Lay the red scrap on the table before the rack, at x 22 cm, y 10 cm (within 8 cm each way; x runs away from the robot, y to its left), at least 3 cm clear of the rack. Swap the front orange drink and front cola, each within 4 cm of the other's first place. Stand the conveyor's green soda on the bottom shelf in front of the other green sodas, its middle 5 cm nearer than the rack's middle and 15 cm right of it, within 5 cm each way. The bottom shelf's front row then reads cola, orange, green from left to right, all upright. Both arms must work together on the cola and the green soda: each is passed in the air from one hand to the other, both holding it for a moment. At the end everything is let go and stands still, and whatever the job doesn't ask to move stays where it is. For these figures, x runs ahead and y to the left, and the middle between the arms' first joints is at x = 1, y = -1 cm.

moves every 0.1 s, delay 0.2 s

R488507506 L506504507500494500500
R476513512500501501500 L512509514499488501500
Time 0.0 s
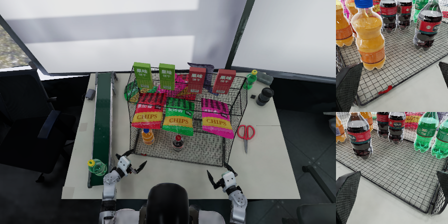C562 R548746310459525588590498543084e555730227 L461750325565522573575499434084e436735245

R472515513500502500500 L515509515499487501500
R470518512 L514509516499487502500
R467519513500501500500 L514510517499486502500
R469517513 L513509515499487501500
R468517512500501500500 L511510512500487501500
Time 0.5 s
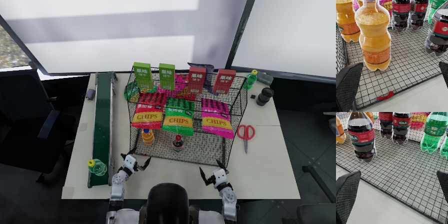C562 R539751315461524589592499540084e550734229 L464754330551523583585498448084e441738245

R466517513 L508510511500486502500
R468516512500501500500 L507509510500487502500
R467516513 L503510508499487502500
R467516512501501500500 L501511506499487501500
R468515512 L501510505499488501500
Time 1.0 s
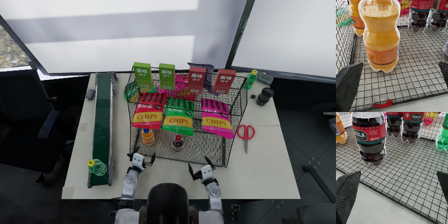C562 R527758321464524590593499537084e543739235 L467758336531524592595499468084e450741246

R477510507 L502505504500492501500
R480507506 L502503503500494501500
R481505506501499501500 L502502503500495500500
R480505506 L503503503500495500500
R482504505 L504502502501496501500
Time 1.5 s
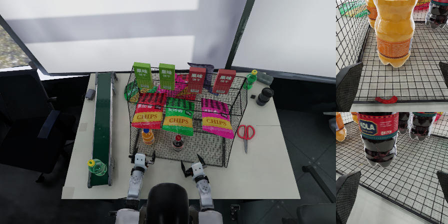C562 R518764326466524591594499535084e538741240 L465762337515527595599499485084e455742247

R484502504 L504501502501497501500
R485501504 L505500502501498500500
R485501504 L505500502500498500500
R485501504501499501500 L505500502
R485500503 L505500502501498500500
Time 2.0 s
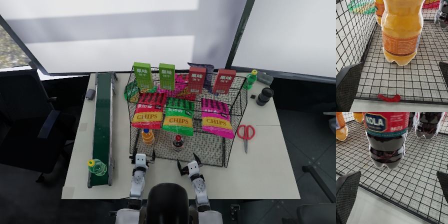C562 R514767328467524591594499534084e535742243 L463764338507527596600500492084e457742247

R487499502 L505500501
R490497502 L506499501
R491496502 L507497501
R492495501 L506498501
R492496501 L506497501
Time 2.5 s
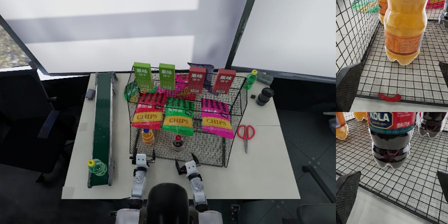C562 R512769329467524591594500534084e534742244 L463765338504527596600499496084e458742247

R492495501 L507497501
R494496501 L506497501
R496498500 L504497501
R498498500 L502498501
hold
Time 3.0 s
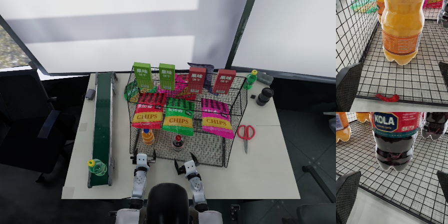C562 R511768329466523591594500535084e534742244 L464765338505527596600500495084e458742247

hold
hold
hold
R494500513 L501500515
R490500524 L501501527
R489503528 L500505532
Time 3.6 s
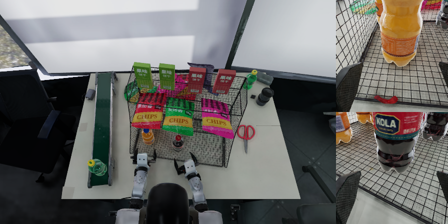C562 R510767330466522591594500535084e534742245 L465764339505526596600500494084e459742248

R495508516 L497509518497499500500
R498508513498502499500 L497508514497499500500
R497506513 L498506514
R496504514 L498504516
R498504512 L497505513
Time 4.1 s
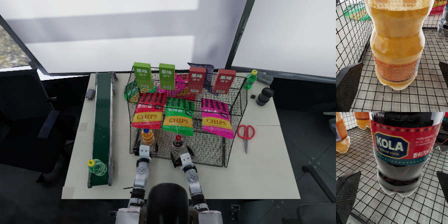C562 R505767339465522591593500536084e532742254 L467763350507526596600501493084e459742258

R499503510 L497504511
R499502509 L496503509
R499501508 L496502509
R499501508 L496502509
R499501508 L497502509
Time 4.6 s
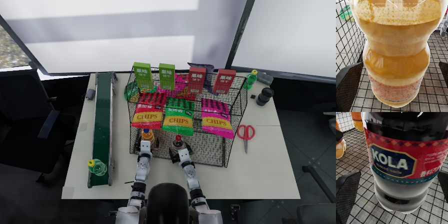C562 R503767344466522591593499536084e530742260 L468764355507527596600500493084e460740265

R499501506 L496502506
R501501504499500500460 L496501504500499499460
R501500502499500500460 L496500502500499499460
R502500502500500500460 L497500502500499499460
R501500502500500500460 L499499501500500499460
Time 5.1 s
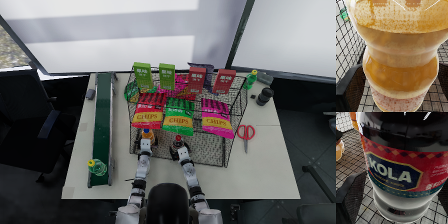C562 R503768346466522591594499535067e530741262 L467765358506527596600501494067e460740267

R501500501500500500460 L499499501500500499460
R501500501500501500460 L499499501500500499460
hold
hold
hold
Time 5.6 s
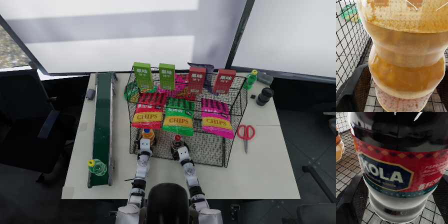C562 R503768346466523591594499535061e530741262 L467765358506527596600500494062e460740267

hold
R502493495500498500490 L504495499
R504487490500496500490 L508490497
R506483484500491500490 L518487494500503501490
R506481483502488501490 L528485493502506501490
R504481481503483503490 L537485493503508501490
R505483480504481503490 L542486492504509500490
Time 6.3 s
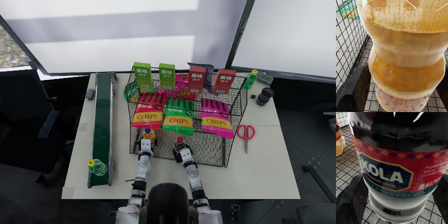C562 R506767342462527589592498539061e533742258 L469764356507530595600499493061e460740266

R503487485503485503490 L534489494503508500490
R501488493503493503490e508499497 L520490497504505501490e501500498
R502487492504492503490 L524491496504506501490
R503489494504494502490e508499497 L521492497503505500490e500500499
R506489489504490502490 L529491494503507499490
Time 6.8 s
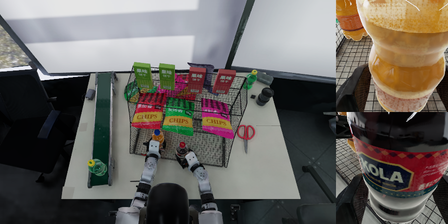C562 R508765334444526579582500558061e540742254 L481763353516530594599500483061e463741263

R505488489503490503490 L531491494503507498490
R505489493503493502490e509498498 L523491496503505499490e503500499
R506489490503491503490 L528492495503506499490
R505490493504493503490e508498499 L520493496503504499490e501500501
R505491496504496502490e506498500 L516492498503503499490e499499502
